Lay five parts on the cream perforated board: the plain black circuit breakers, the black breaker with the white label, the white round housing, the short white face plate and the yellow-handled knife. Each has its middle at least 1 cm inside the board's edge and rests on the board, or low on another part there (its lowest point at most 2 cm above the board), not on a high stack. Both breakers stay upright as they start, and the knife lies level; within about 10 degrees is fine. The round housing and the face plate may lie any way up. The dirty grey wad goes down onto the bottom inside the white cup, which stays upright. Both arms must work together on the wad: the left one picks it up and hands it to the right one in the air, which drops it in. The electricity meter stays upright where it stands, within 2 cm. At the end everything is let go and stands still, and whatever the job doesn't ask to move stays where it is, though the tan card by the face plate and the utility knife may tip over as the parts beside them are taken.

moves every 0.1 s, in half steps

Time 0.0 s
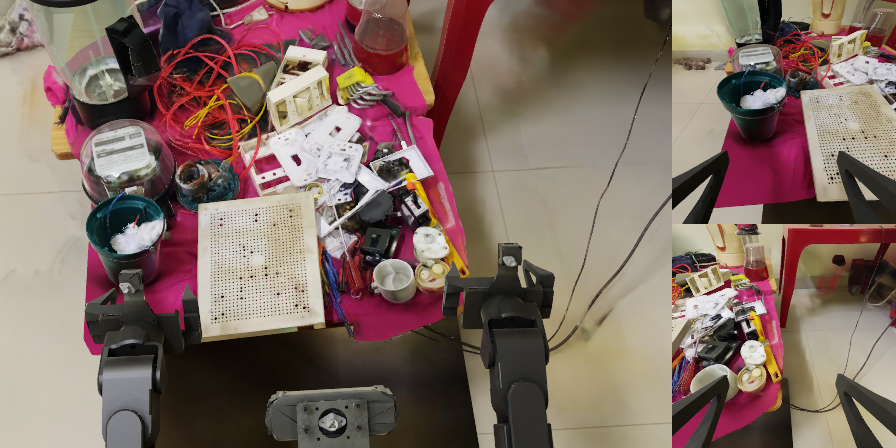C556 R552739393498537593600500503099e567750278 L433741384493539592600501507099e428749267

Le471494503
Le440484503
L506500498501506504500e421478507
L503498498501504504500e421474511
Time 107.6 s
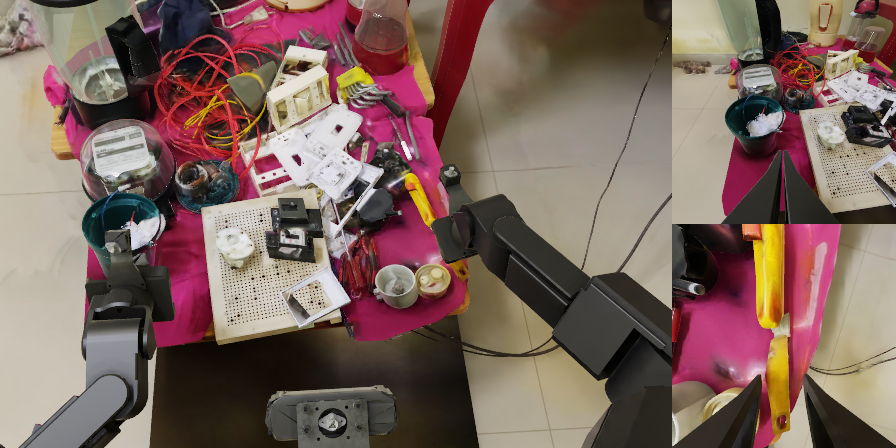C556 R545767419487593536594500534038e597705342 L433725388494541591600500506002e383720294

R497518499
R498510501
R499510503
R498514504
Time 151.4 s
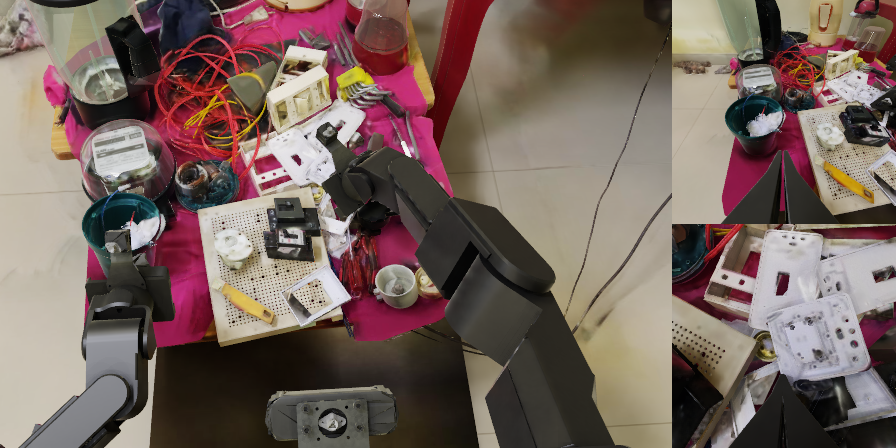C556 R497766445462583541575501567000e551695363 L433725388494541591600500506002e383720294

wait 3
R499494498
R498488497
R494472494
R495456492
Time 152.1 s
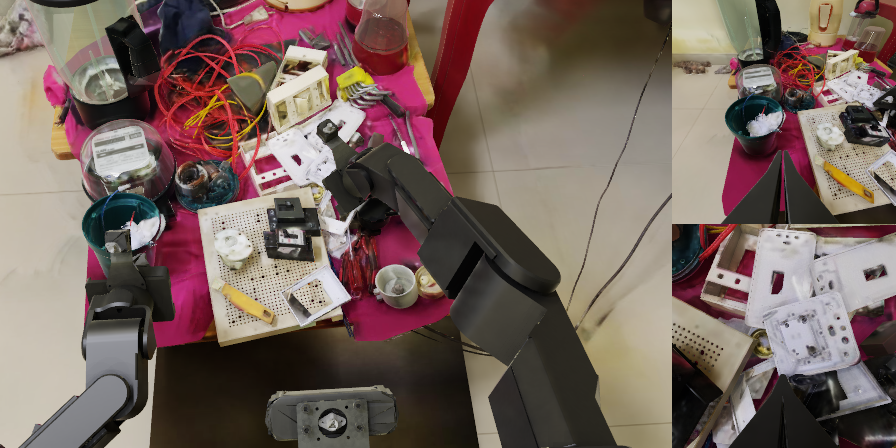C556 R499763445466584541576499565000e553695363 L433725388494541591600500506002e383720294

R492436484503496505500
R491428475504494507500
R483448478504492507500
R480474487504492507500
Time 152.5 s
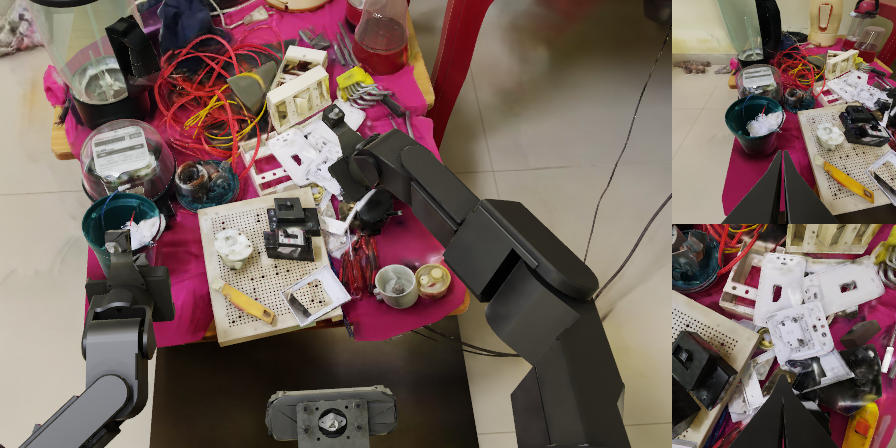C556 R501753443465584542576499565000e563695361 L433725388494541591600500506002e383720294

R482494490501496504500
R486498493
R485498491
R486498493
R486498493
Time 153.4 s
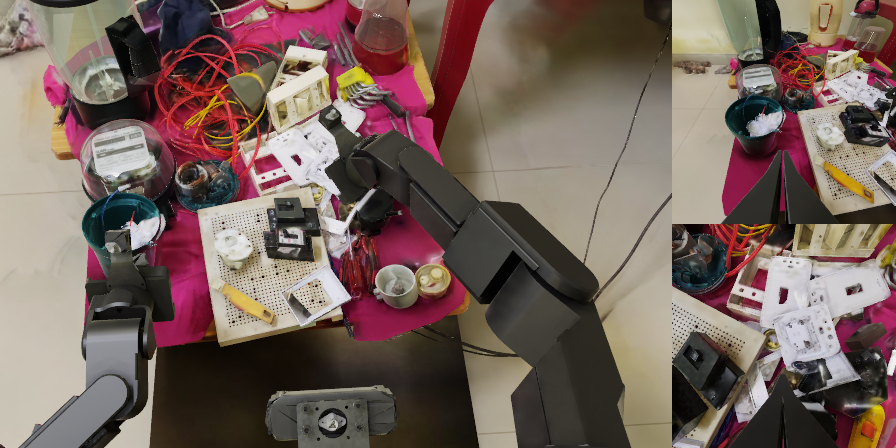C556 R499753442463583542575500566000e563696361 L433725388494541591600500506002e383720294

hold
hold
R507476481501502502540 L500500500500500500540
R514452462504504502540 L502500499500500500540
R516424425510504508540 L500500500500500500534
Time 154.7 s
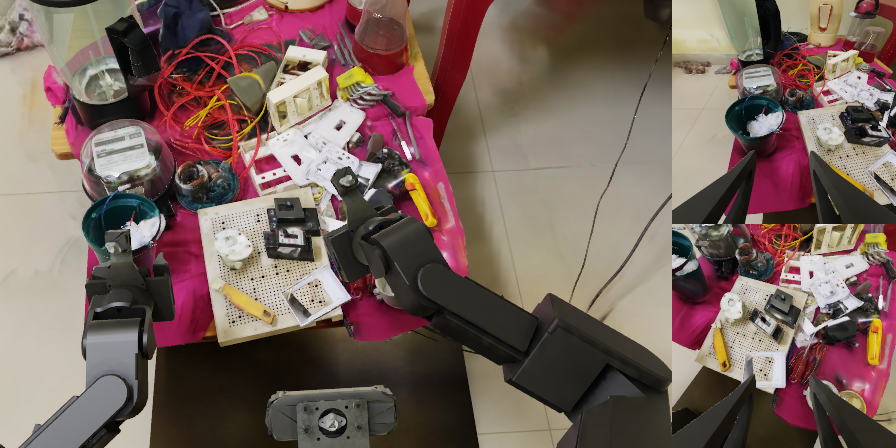C556 R500731398462574555583502555049e586714342 L433725388494541591600500506048e383720294

R506498487
R508502502
R509502503
R509502503
R509502503
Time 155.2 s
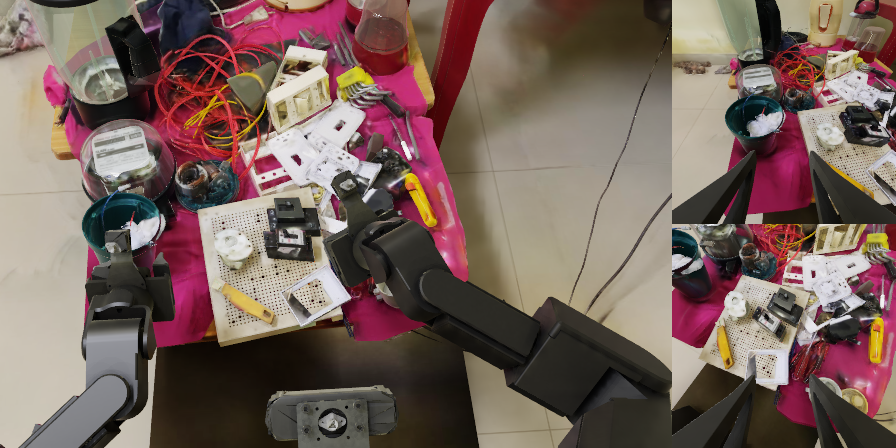C556 R500731397462574556583502555049e586715341 L433725388494541591600500506048e383720294

R507502503
hold
hold
hold
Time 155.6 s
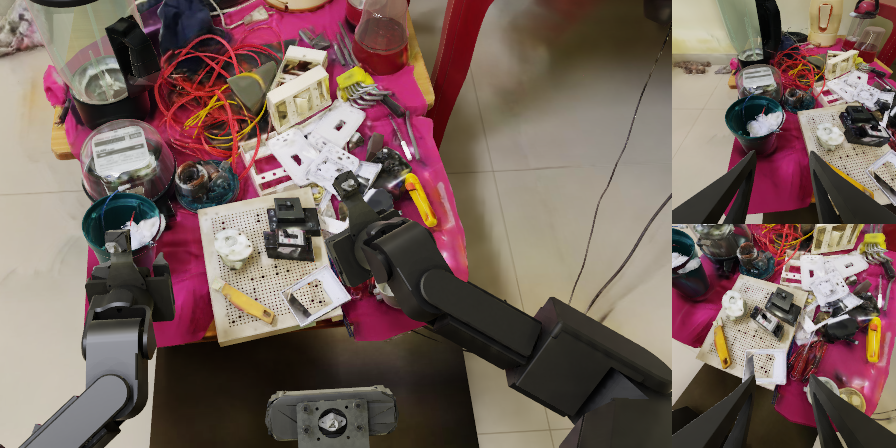C556 R501731397462574556583501555049e587714341 L433725388494541591600500506048e383720294

hold
hold
hold
hold
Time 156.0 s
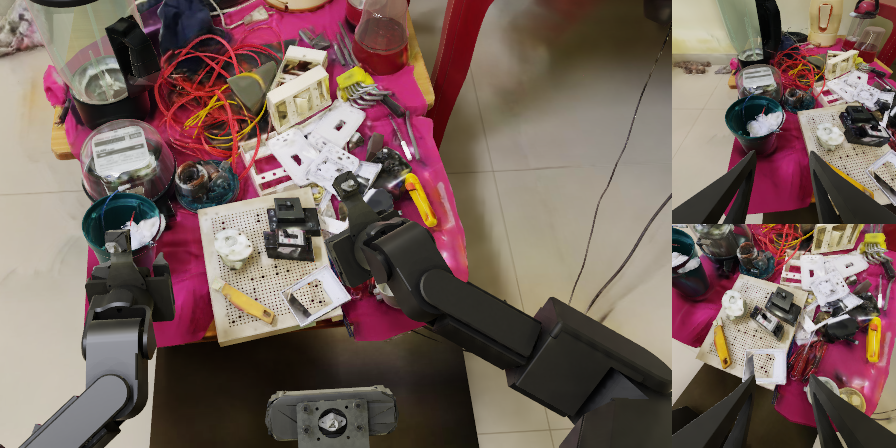C556 R501731397462574556583501555049e587714341 L433725388494541591600500506048e383720294

hold
hold
hold
hold
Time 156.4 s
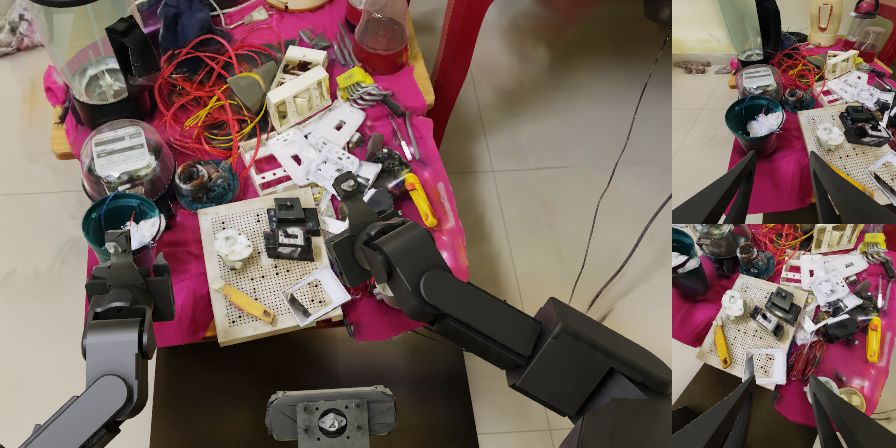C556 R501731397462574556583501555049e587714341 L433725388494541591600500506048e383720294

hold
hold
hold
hold
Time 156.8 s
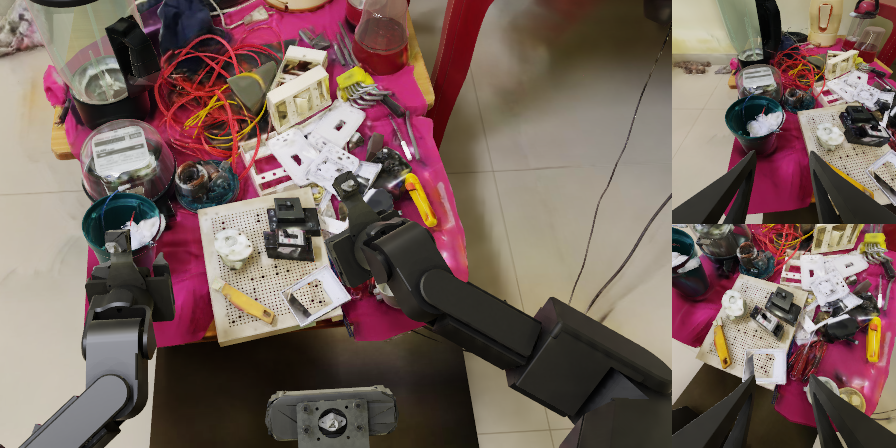C556 R501731397462574556583501555049e587714341 L433725388494541591600500506048e383720294

done
